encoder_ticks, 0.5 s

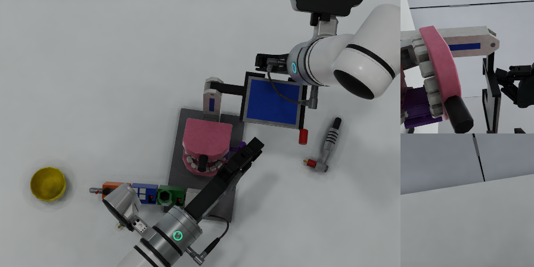R joints 72 81 -139 -70 72 59 59, 496 -89 188, 39 18 -90, -2 -98 -20, 0. L joints -9 -120 149 59 -38 42 -73, 368 -57 168, 75 -67 0, 1 0 100, 20. Camera 91 13 1029, 33 1 -94, 3 -100 0
2867,2973,469,1246,2865,2717,2715,0,1944,682,3746,2724,1619,2526,1216,20

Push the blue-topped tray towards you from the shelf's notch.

2851,2978,453,1208,2831,2712,2765,0,1941,678,3748,2719,1614,2531,1218,19
